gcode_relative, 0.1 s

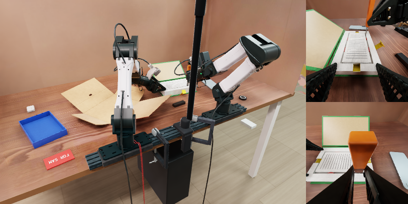R 289 -264 92, 86 -13 -50, -14 -99 1, 19. L 357 -115 49, -12 -91 -39, -99 14 0, 88. Camera -592 453 565, 76 -42 -49, -48 -88 0

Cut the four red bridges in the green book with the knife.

T1 G91 G1 X0.8 Y7.7 Z2.4 A1.4 B0.0 C1.5 S0.0
T2 G91 G1 X0.0 Y0.0 Z0.0 A0.0 B0.0 C0.0 S88.2
